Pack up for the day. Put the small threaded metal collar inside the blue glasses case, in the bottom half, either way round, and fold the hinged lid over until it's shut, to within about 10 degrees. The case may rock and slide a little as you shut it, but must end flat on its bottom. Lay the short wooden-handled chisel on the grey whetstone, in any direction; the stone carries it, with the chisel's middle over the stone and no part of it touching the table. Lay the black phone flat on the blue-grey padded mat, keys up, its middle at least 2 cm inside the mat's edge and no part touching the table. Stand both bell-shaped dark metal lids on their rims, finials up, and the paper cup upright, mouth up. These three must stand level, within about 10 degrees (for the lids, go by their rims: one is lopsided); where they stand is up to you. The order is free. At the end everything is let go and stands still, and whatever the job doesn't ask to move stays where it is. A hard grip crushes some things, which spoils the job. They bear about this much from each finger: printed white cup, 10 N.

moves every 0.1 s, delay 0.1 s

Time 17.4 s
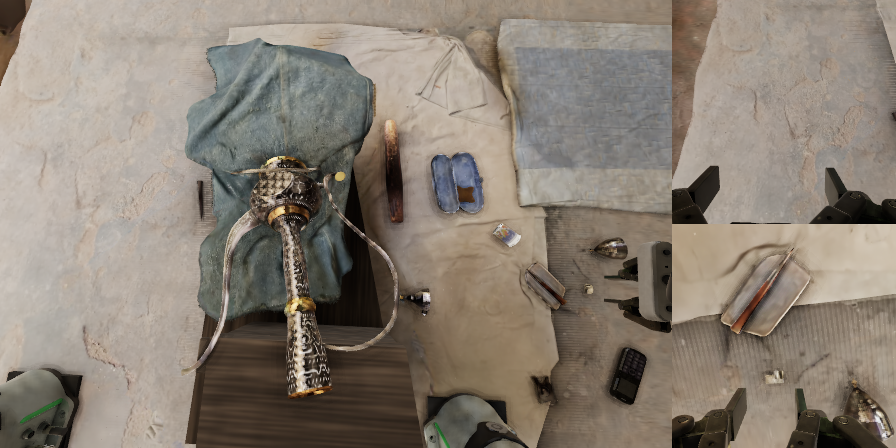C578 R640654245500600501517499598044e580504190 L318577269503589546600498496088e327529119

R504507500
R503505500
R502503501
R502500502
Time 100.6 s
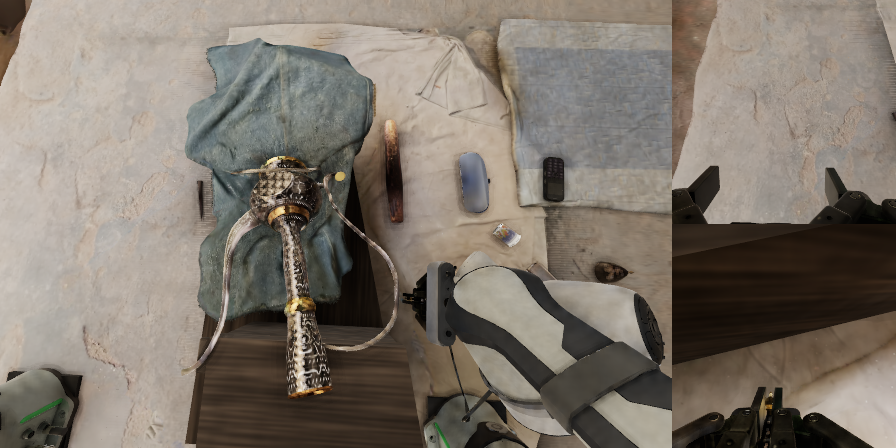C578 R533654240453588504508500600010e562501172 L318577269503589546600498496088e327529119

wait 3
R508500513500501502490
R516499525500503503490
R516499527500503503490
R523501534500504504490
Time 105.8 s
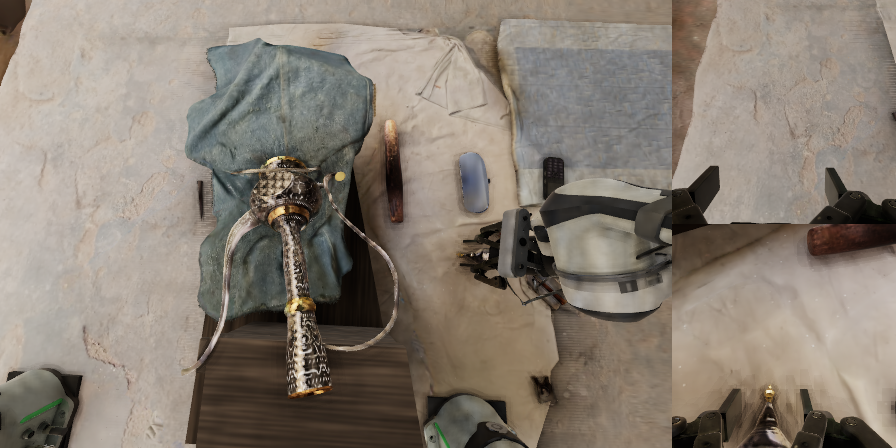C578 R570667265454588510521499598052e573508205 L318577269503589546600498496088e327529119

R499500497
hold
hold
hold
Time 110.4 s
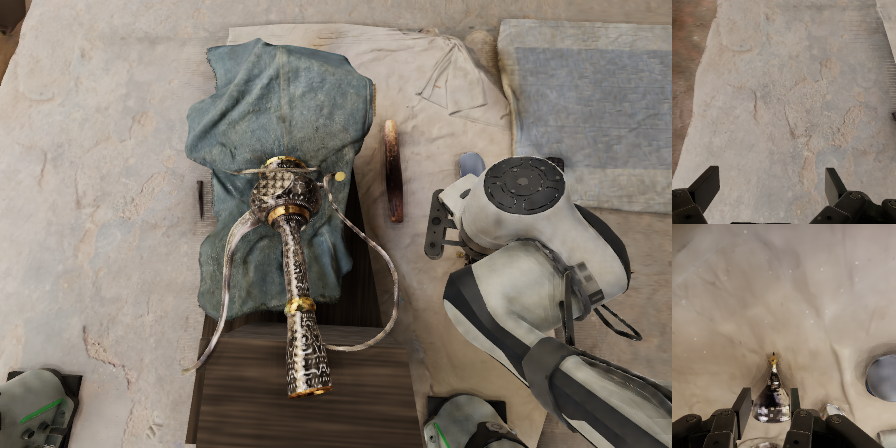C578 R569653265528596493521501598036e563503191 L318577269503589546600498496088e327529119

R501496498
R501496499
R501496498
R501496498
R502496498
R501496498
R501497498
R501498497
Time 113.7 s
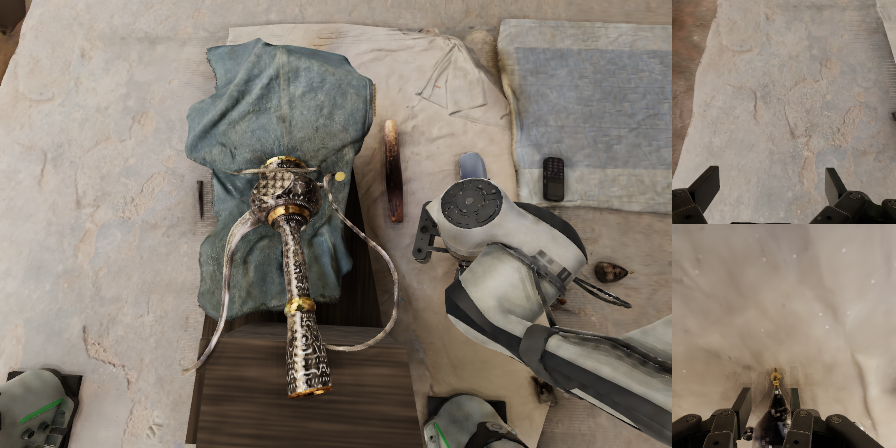C578 R572666263538592491525499597036e570508206 L318577269503589546600498496088e327529119

R497509504500500502468
R498506502500500501469
R499502501500500501487
R499500500500500500494
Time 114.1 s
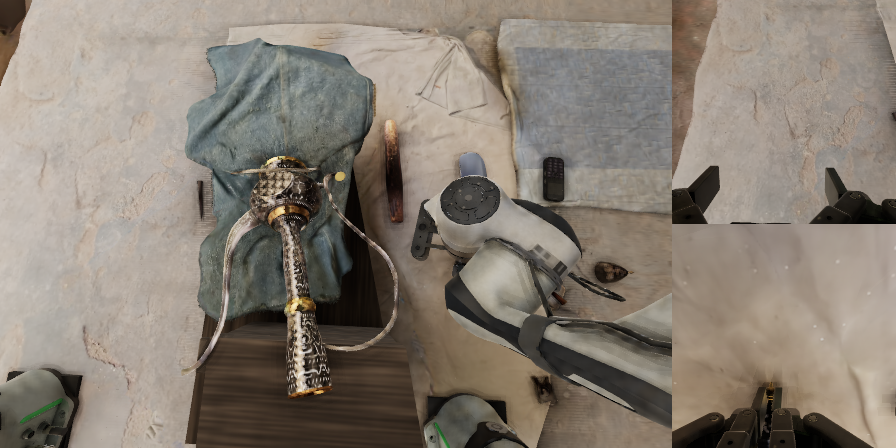C578 R571668264536593491526500597009e571509208 L318577269503589546600498496088e327529119

R499500500500500500494
R499500500500500500494
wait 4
R499489500500500500490
R499478500
R499464500
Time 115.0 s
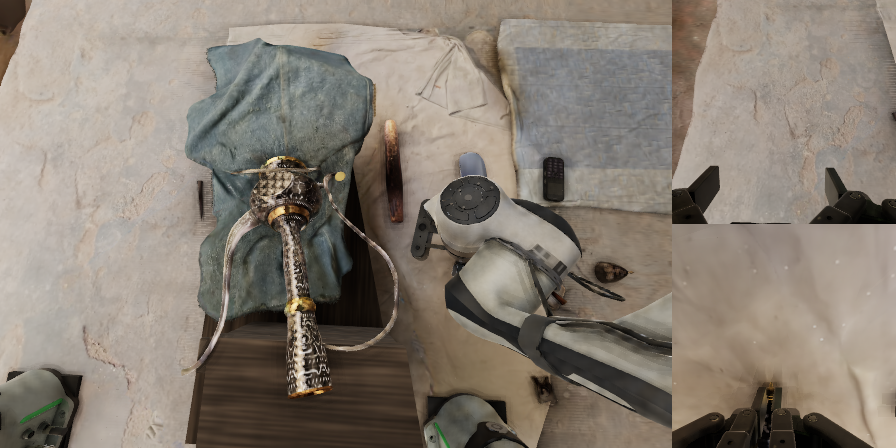C578 R571668265536593491526500597009e570509207 L318577269503589546600498496088e327529119

R500451498
R504454496
R507462493500498497491
R507475488
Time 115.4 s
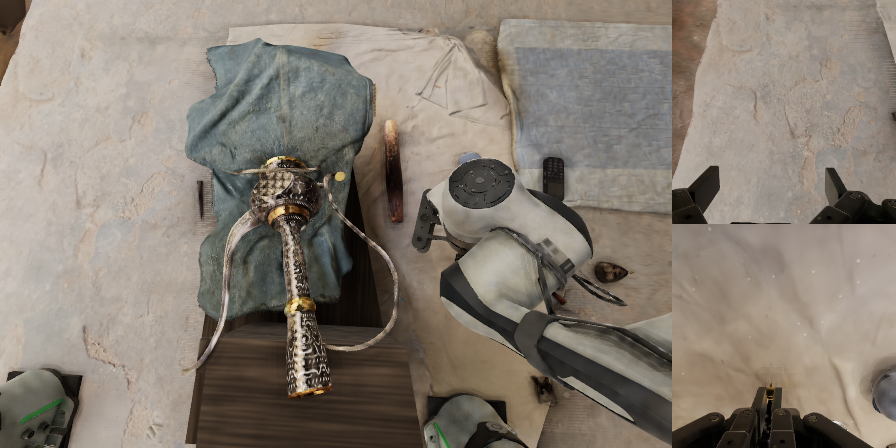C578 R570659268535593492526499597009e568507203 L318577269503589546600498496088e327529119

R506485484
R505490483
R504490484
R504489489
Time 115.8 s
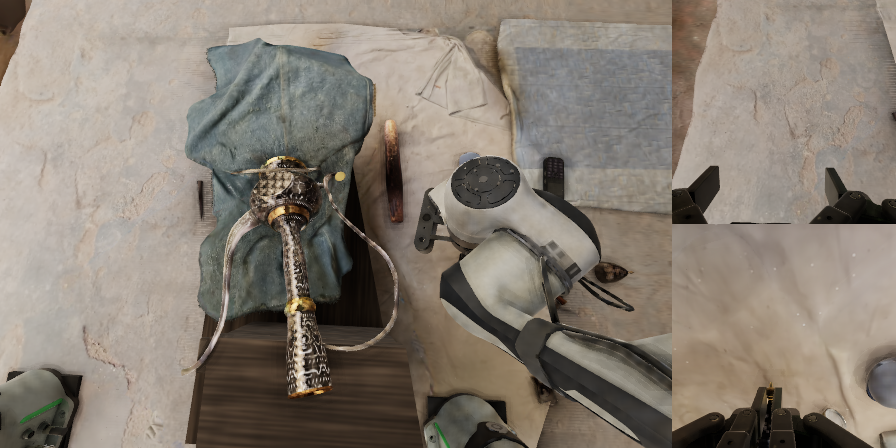C578 R570659266535593490525501597009e566505199 L318577269503589546600498496088e327529119

R505488494
R505490499
R504494501
R502498501
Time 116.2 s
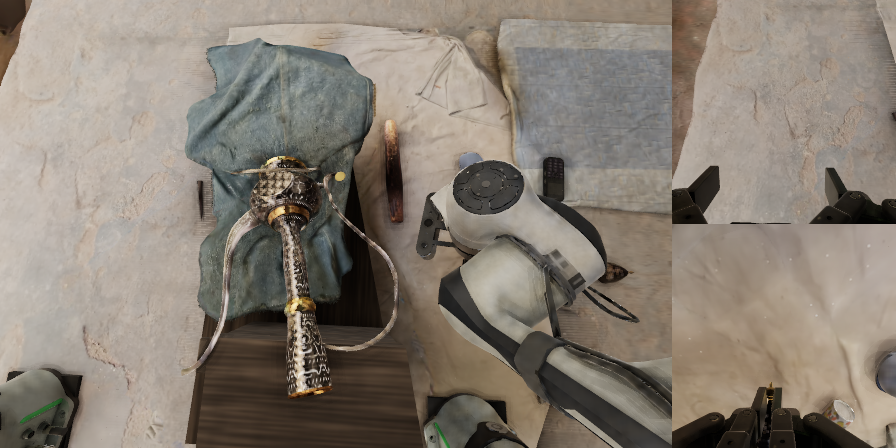C578 R571655264537593491525500597009e565504196 L318577269503589546600498496088e327529119

R500502501
R498503502
R498503502
R498503502
R498503502
R498503502
R498503502
R498503502
R498503502
R498503502
R498502503
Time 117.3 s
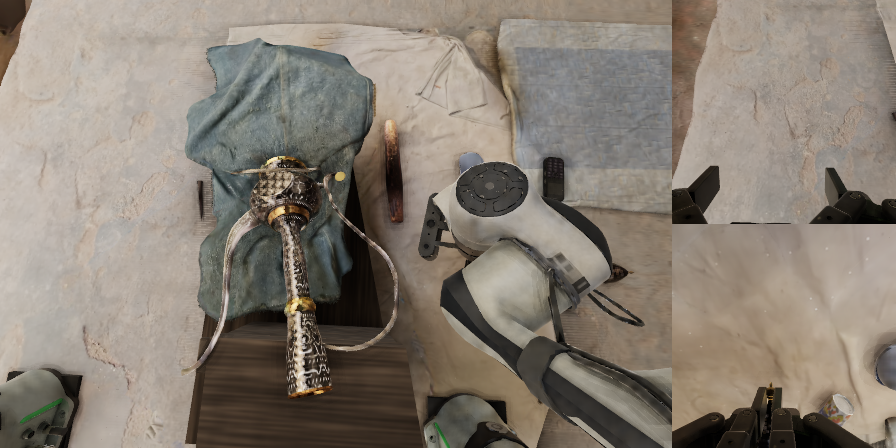C578 R571655264537593490525500597009e564504195 L318577269503589546600498496088e327529119

R498501504
R499500504
R500500502
hold
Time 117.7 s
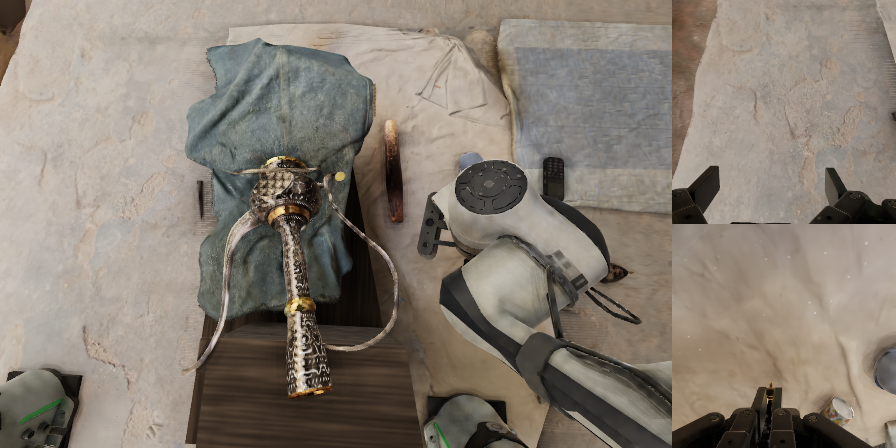C578 R571656265536593490525500597009e565504196 L318577269503589546600498496088e327529119

hold
hold
R499498503500499505491
R498496507500498509491
R497492512499495516491
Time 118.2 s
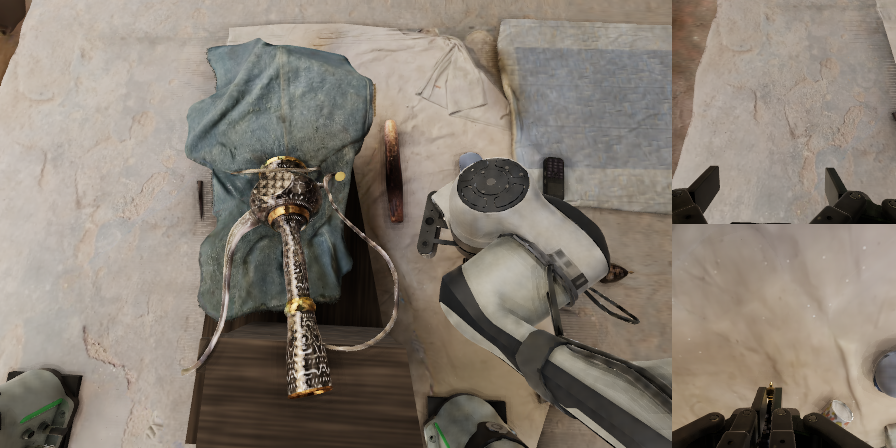C578 R570656265532594490524502597009e565504196 L318577269503589546600498496088e327529119

R498488515499494519491
R499484518499493521491
R500482518500492521491
R499481517500492521491
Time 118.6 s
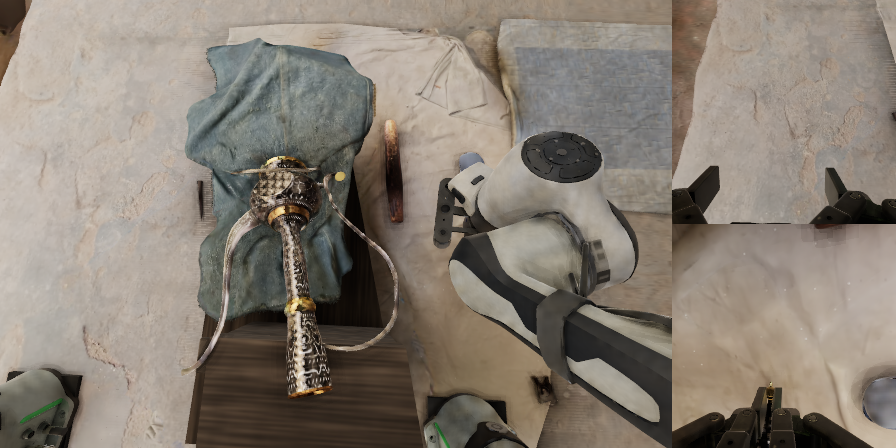C578 R567654270508599488517510598009e567504196 L318577269503589546600498496088e327529119

R498482516500492521491
R497483513499492521491
R496484511498491522491
R494487509497491523491
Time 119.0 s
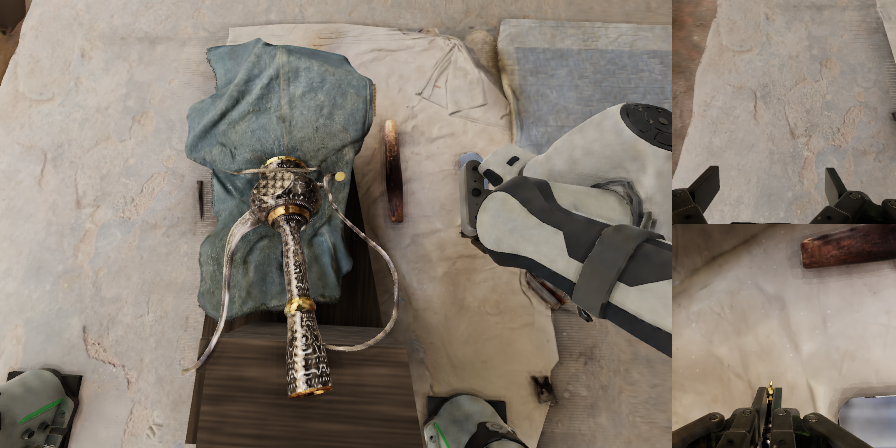C578 R566649275486598489506512599009e569504196 L318577269503589546600498496088e327529119

R493490509497492524491
R492494507497492525491
R491496505496492526491
R491498502496492526491
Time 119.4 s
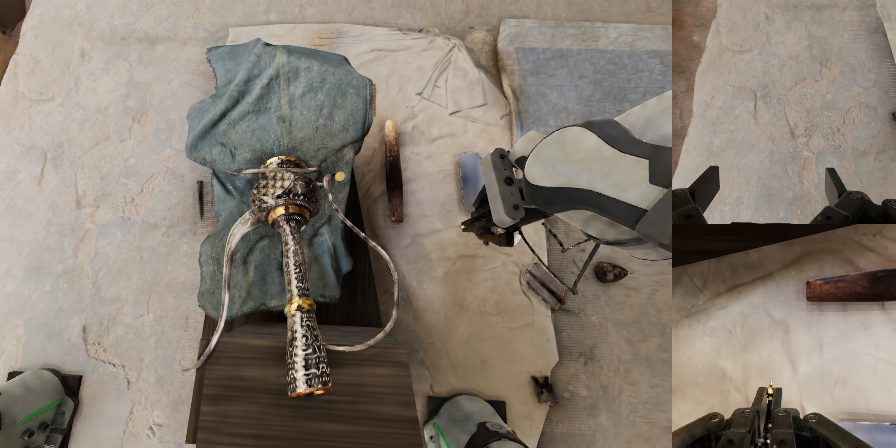C578 R564646277463592485494514599009e574506199 L318577269503589546600498496088e327529119

R491498500496492526491
R491499497496492526491
R491499495496492526491
R490499492496492526491
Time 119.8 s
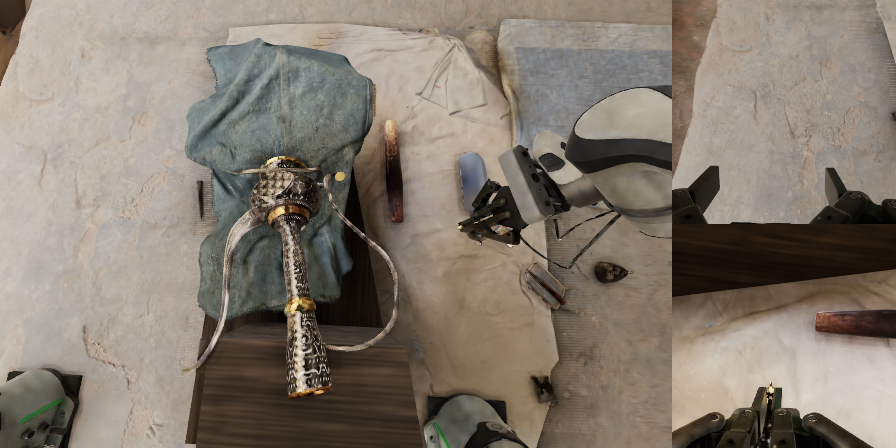C578 R562645276442579478483514597009e582510206 L318577269503589546600498496088e327529119

R490500490496492526491
R490501487497492527491
R491501485497492527491
R491501484496492527491
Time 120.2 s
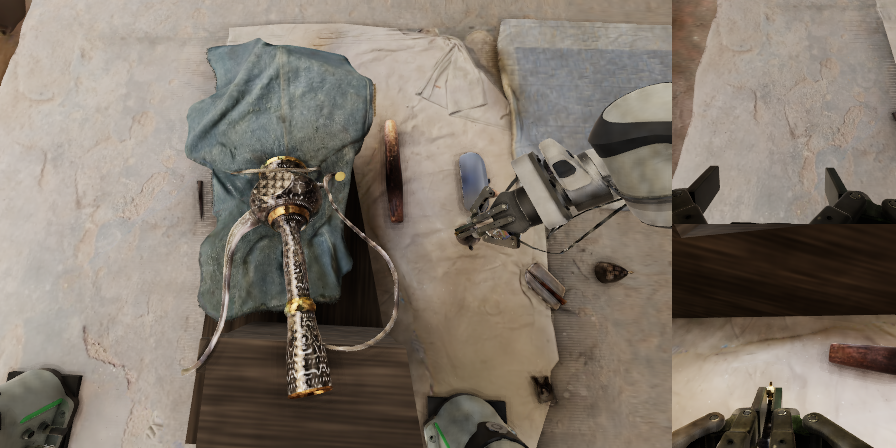C578 R559646272426561471471510595009e591517212 L318577269503589546600498496088e327529119

R492501483496492527491
R492501484496492526491
R492501484496492525491
R494507487496494520491
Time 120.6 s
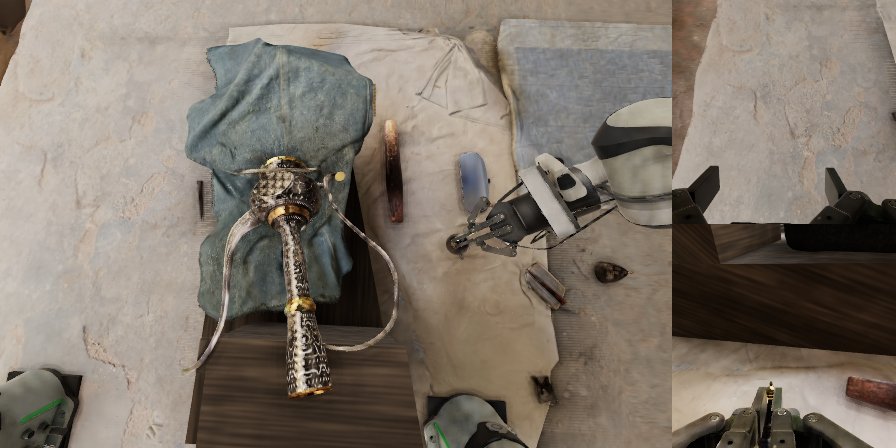C578 R557646267415539464462503593009e601526218 L318577269503589546600498496088e327529119

R496512489496495515491e533538513
R498513491497495510491e529533508
R499512491497495507491
R501509492498495504491
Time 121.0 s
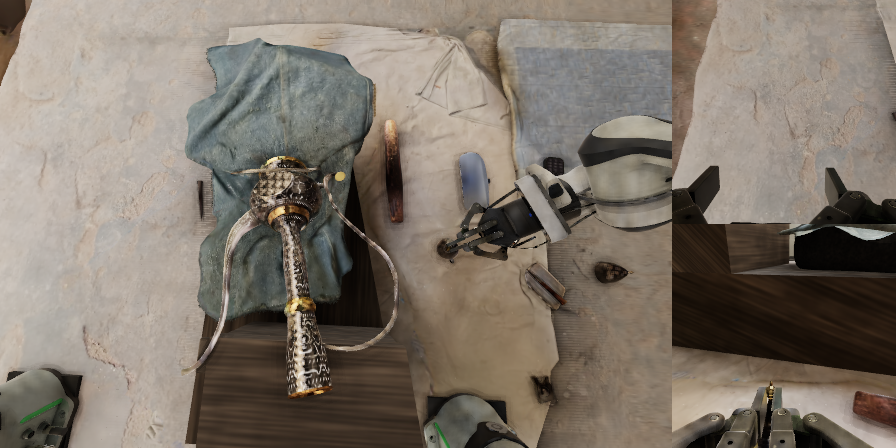C578 R555651266411527463461499592009e608535222 L318577269503589546600498496088e327529119

R502508492498495501491
R501507491498495500491
R501504491498495499491e512508496
R501505490498495499491e514509495
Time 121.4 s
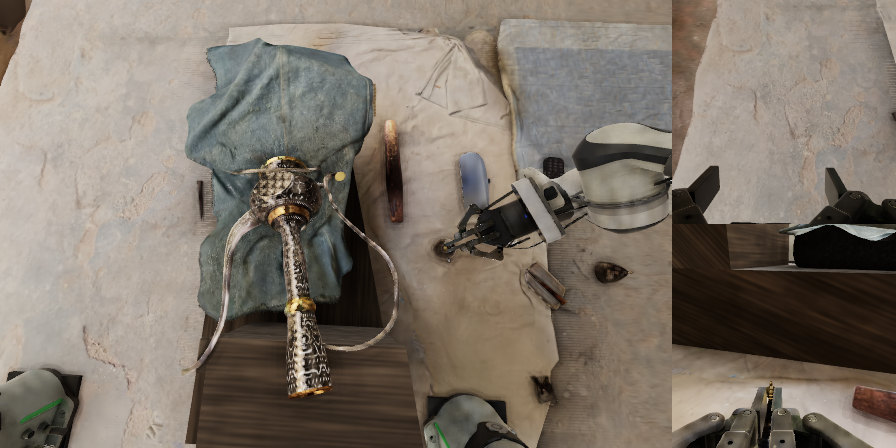C578 R555653266411525462461498592009e612539222 L318577269503589546600498496088e327529119

R501507491498496499491
R501508492497497498491
R501507492497497498491
R499505493496496498491e507506498
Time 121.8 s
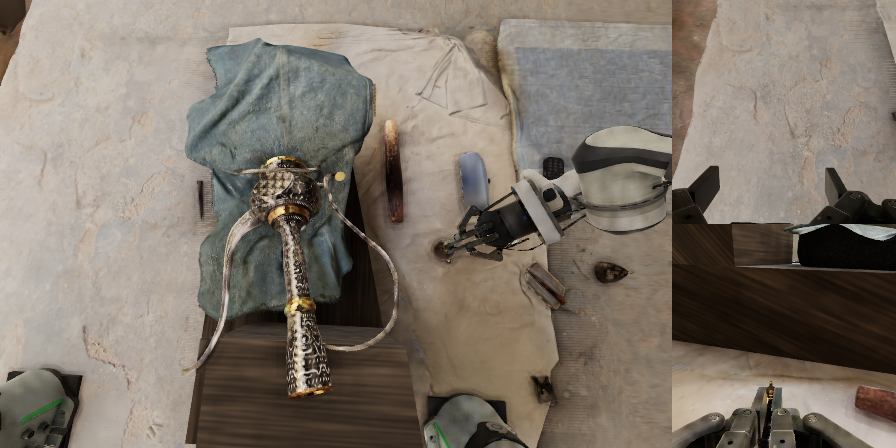C578 R556654266411525462460496592009e615541222 L318577269503589546600498496088e327529119

R499503493497496498491e506505498
R499502493497496497491
R500502493496497497540
R500501494497498498540
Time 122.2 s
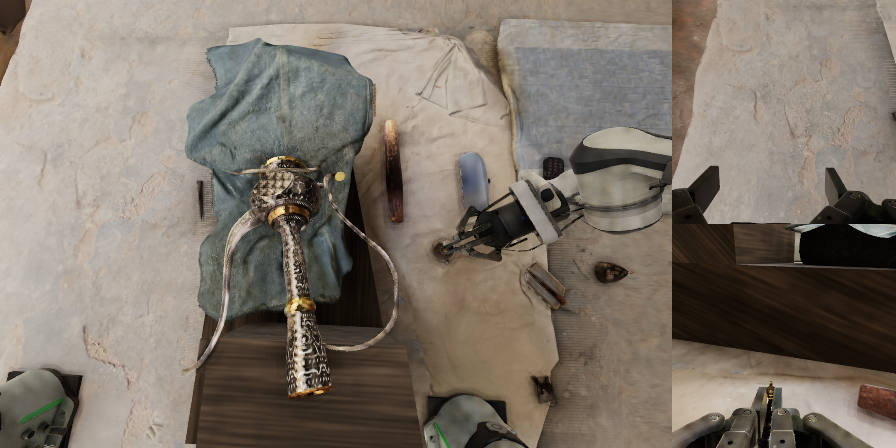C578 R556655265412525460458498591009e616542221 L318577269503589546600498496088e327529119

R500501495498499499540
R500501496499499499530
R500501497499499500516
R499500498
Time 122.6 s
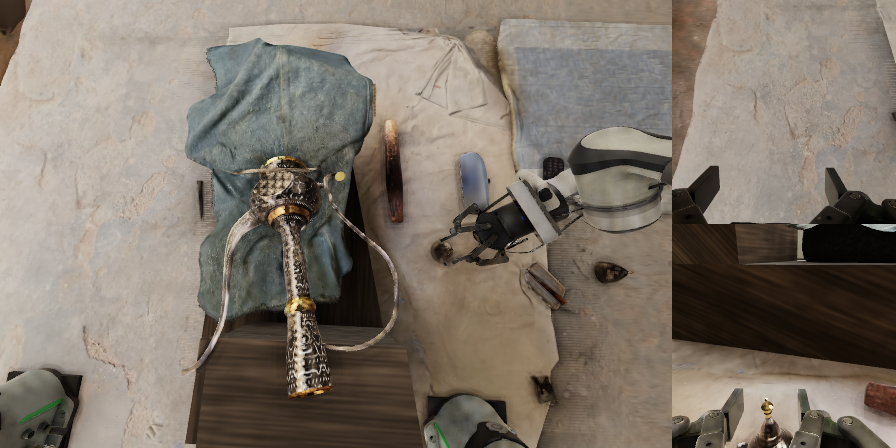C578 R556655265413526459457500590052e616542221 L318577269503589546600498496088e327529119

hold
hold
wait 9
R513491506
R525481511
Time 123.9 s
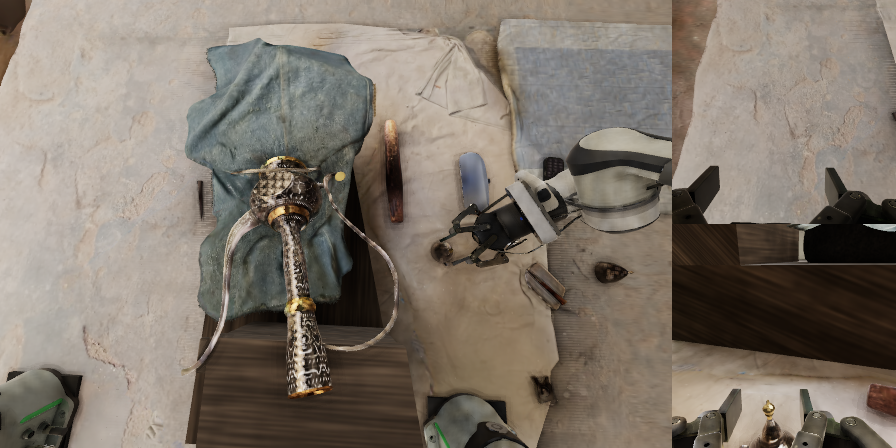C578 R556655264413525458457500590052e616542221 L318577269503589546600498496088e327529119

R535464516500506496500
R541450517500511493500
R537438513500516489500e483442456
R530429509499521487500e468428448
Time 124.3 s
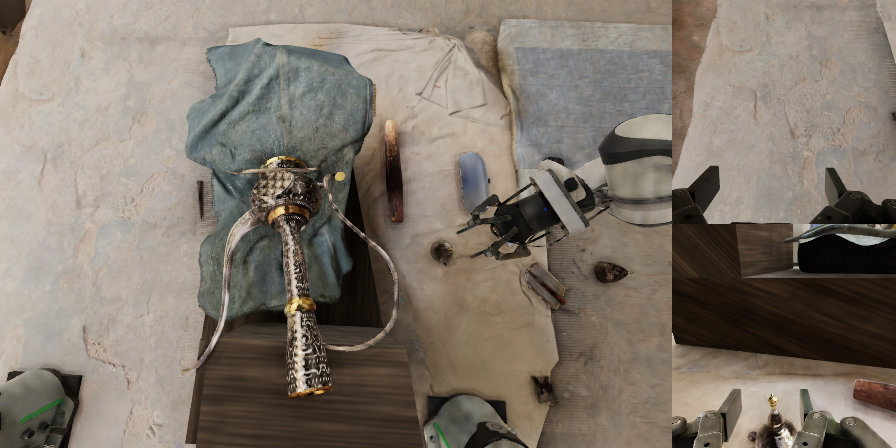C578 R567645270411528464463502593052e616536215 L318577269503589546600498496088e327529119

R521427504499523485500
R516430498498524484500
R513440495498525483500
R512450496498525482500
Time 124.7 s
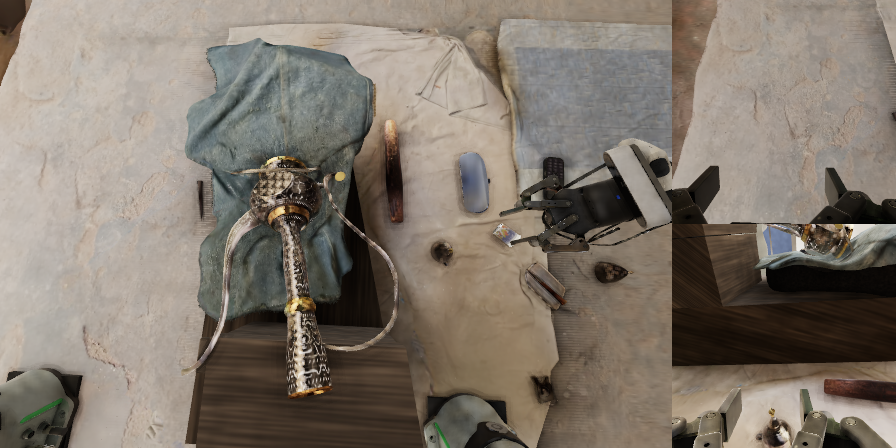C578 R576624273409538483484508598052e606520202 L318577269503589546600498496088e327529119

R513466497499526482500
R515479500499526482500
R516497502499527483500
R518509503500527484500
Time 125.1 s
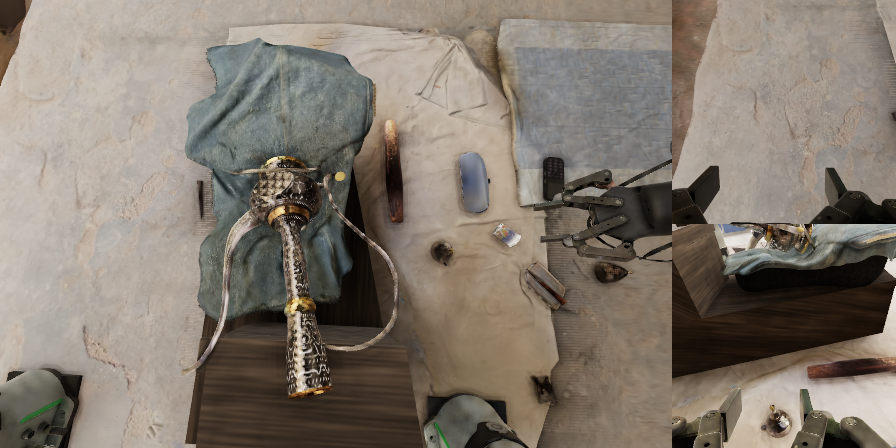C578 R581615273415553501508511599052e590508193 L318577269503589546600498496088e327529119

R520524504500527485500
R521534503500526485500
R516527502501520489500
R514529501501518490500
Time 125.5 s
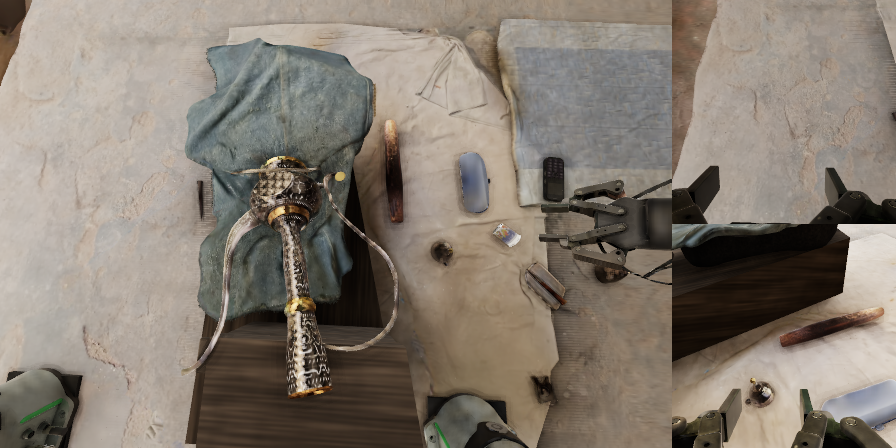C578 R586624274426565518531510594052e581504189 L318577269503589546600498496088e327529119

R515531503501518490500
R517535504501518489500
R515538504501518489500
R513537505501516490500
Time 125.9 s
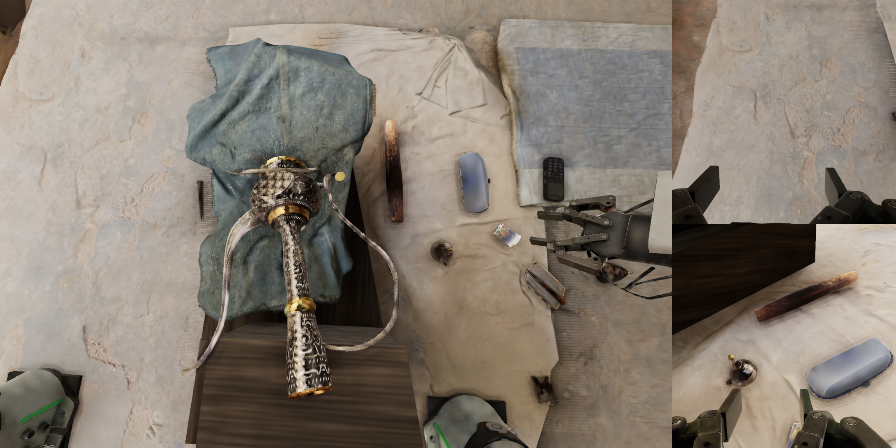C578 R591635274436571528547508588052e581504189 L318577269503589546600498496088e327529119

R511534505501514491500
R509529506501511493500
R507519506502508495500
R506516506503507496500
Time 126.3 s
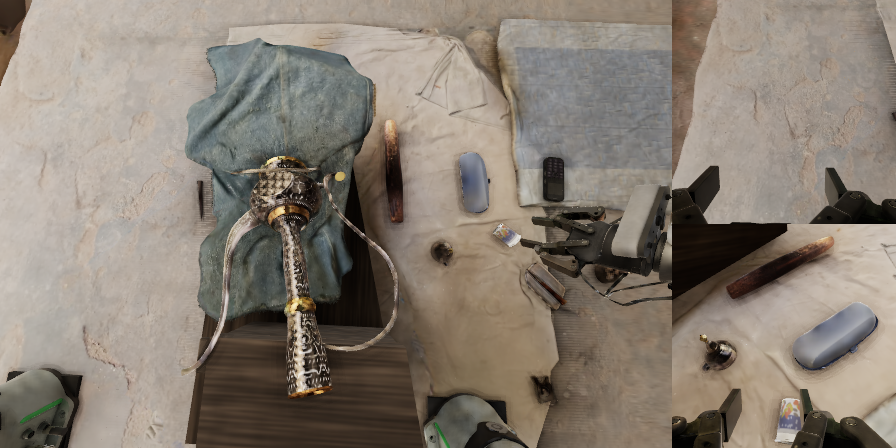C578 R593644275445576533557506582052e582505190 L318577269503589546600498496088e327529119

R507514506503506496500
R507514504503506496500
R506514504502505496500
R505513504502505496500
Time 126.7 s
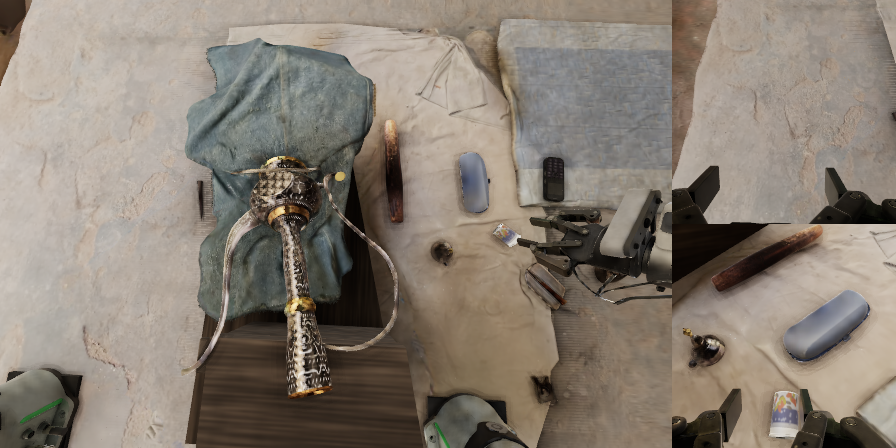C578 R595648275448577536561504579052e584505191 L318577269503589546600498496088e327529119

R504512504502504496500
R504512503502504496500
R504511503502504496500
R504508502502503497500
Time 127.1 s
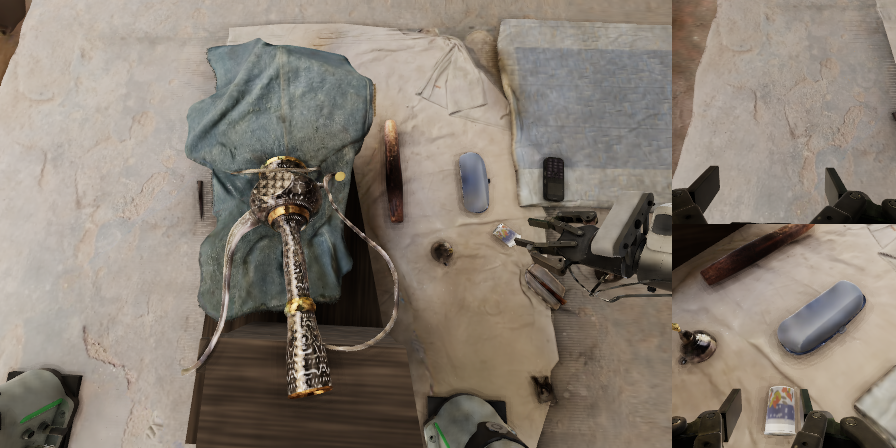C578 R596651276451578538564503577052e586506192 L318577269503589546600498496088e327529119

R503506502502503497500
R503504502502502497500
R503503502502502497500
R502502502502501497500
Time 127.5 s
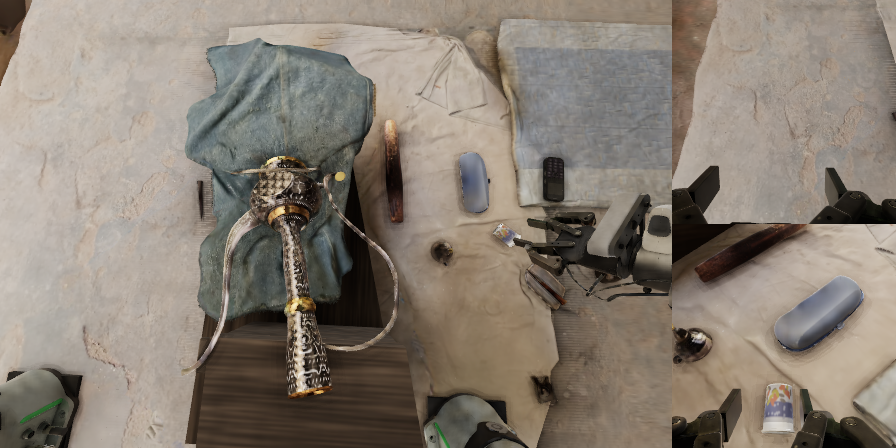C578 R596652276451578538564503576052e587506193 L318577269503589546600498496088e327529119

R502502501502501498500
R501502500
hold
R502500499
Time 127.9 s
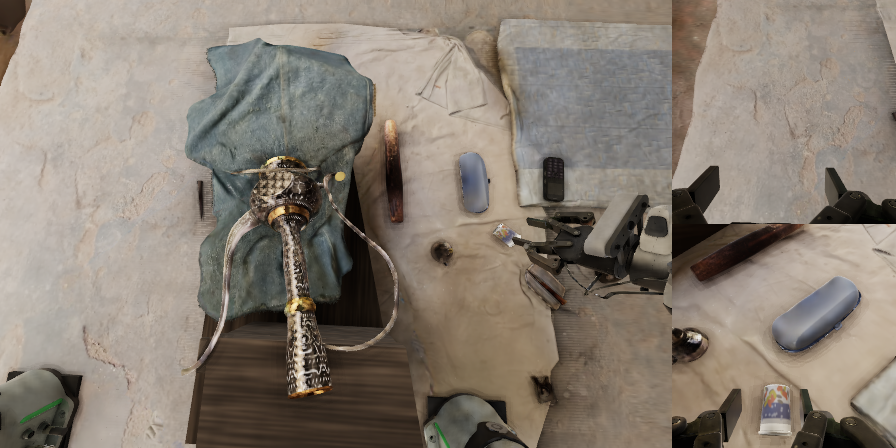C578 R596652276453579540565501576052e586506193 L318577269503589546600498496088e327529119

R502500499
R502499500
hold
hold
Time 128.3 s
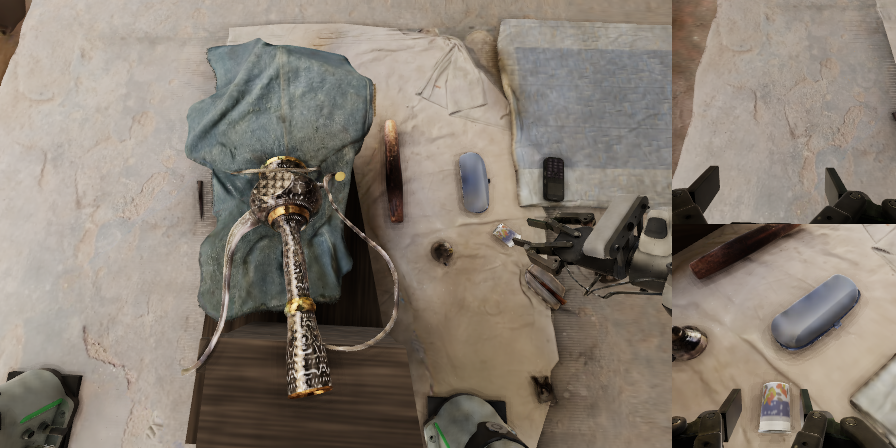C578 R597652276453579540565500576052e586506193 L318577269503589546600498496088e327529119

hold
hold
R497510503500501500500
R495521506
R493530507500502500500
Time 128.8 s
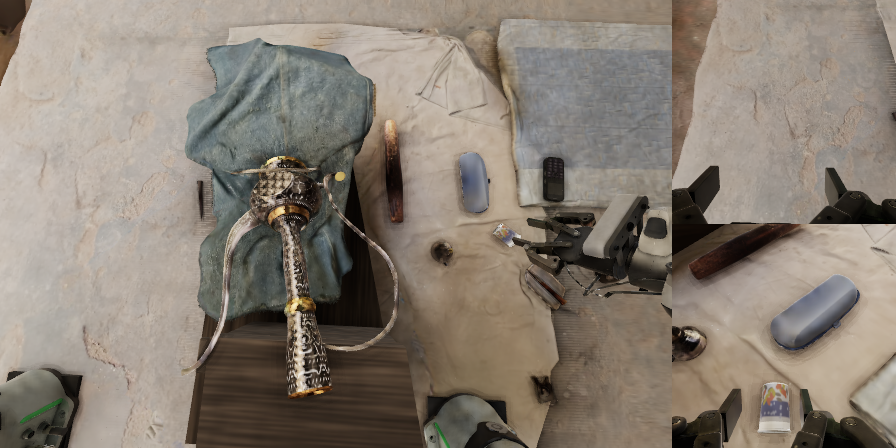C578 R596653277454579541566500575052e588507194 L318577269503589546600498496088e327529119

R490536508
R491534508
R493529511
R497520513
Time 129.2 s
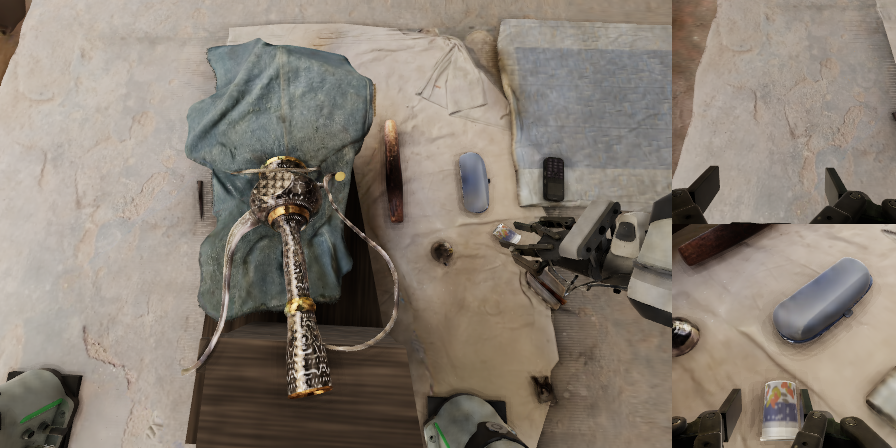C578 R593664276454580540566501575052e595511198 L318577269503589546600498496088e327529119

R499514514
R500508512
R500503511
R500501509
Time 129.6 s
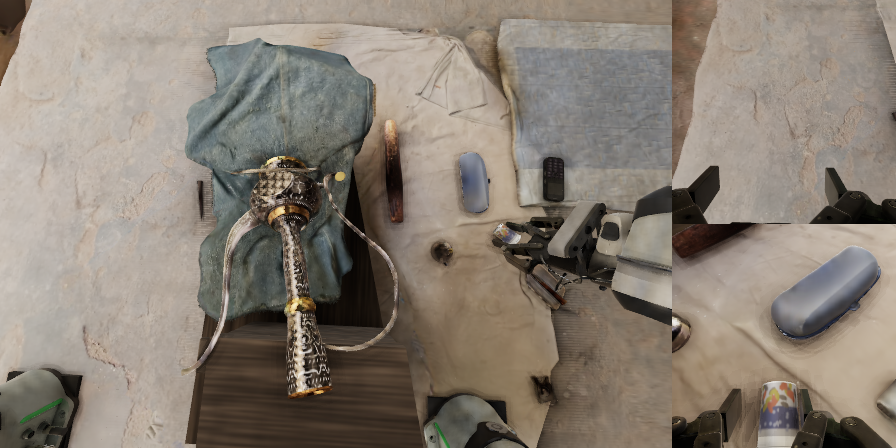C578 R593666277454579540566501575052e598513200 L318577269503589546600498496088e327529119

R501500509
R501500508
R501500508
R500500507501500500482
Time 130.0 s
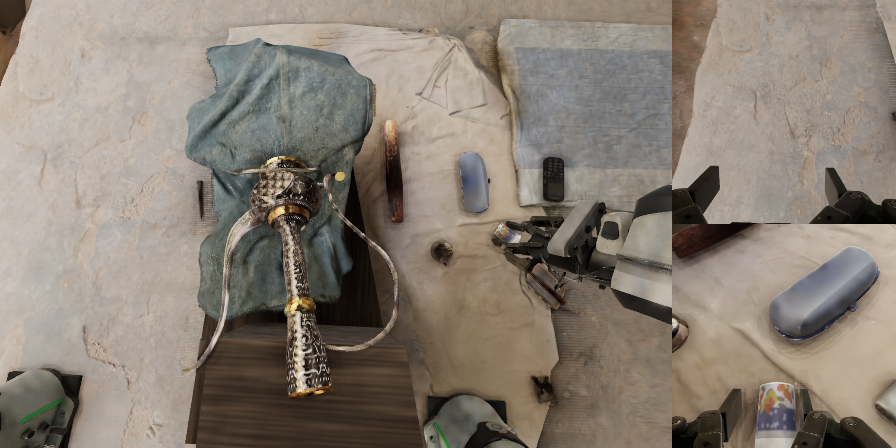C578 R593666278454579541567500575052e599514201 L318577269503589546600498496088e327529119

R499501505501500500482
R499501503501500500483
hold
hold
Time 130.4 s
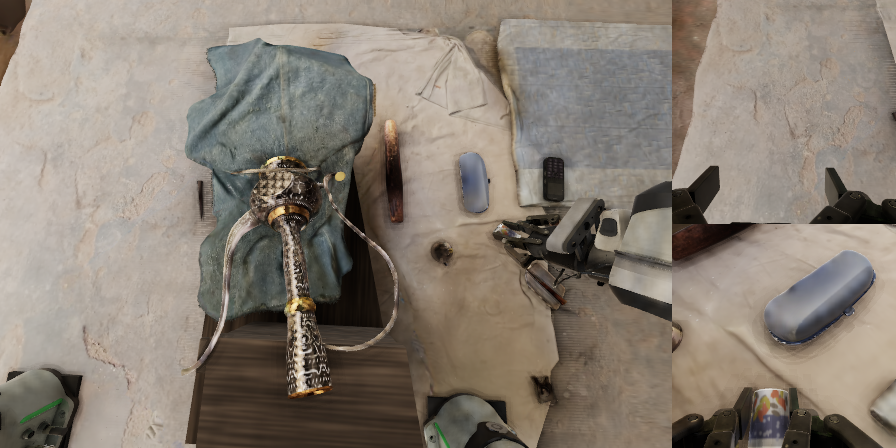C578 R593666280454579541566500575034e599514201 L318577269503589546600498496088e327529119

hold
hold
hold
hold
hold
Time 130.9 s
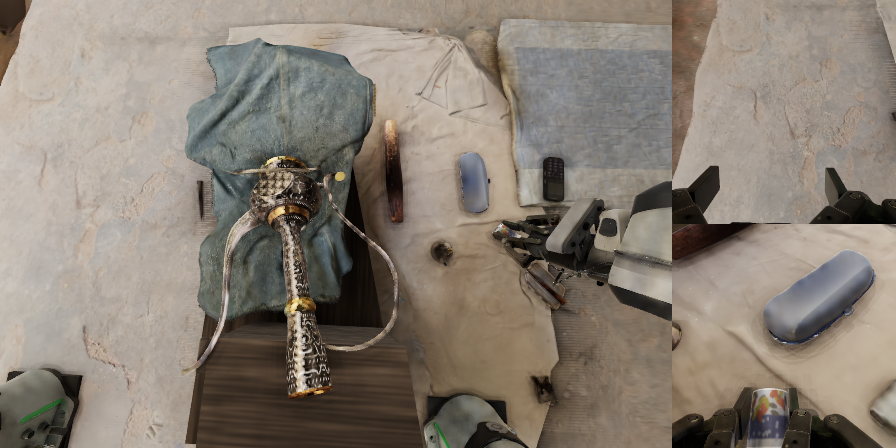C578 R593666280454579541567499575034e600514201 L318577269503589546600498496088e327529119

R504499495
R508500491
R511500488
R512500485
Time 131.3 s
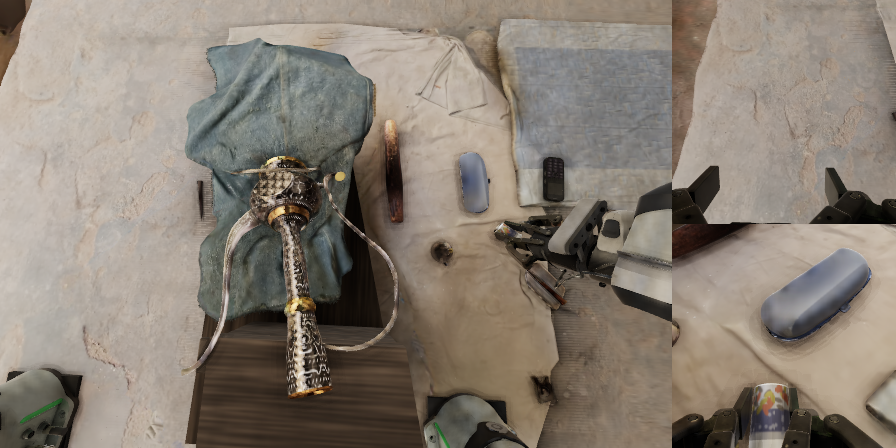C578 R595666279455579542567499574034e600514200 L318577269503589546600498496088e327529119

R507502487
R503504488
R499504490498497501500
R497503490498497501500
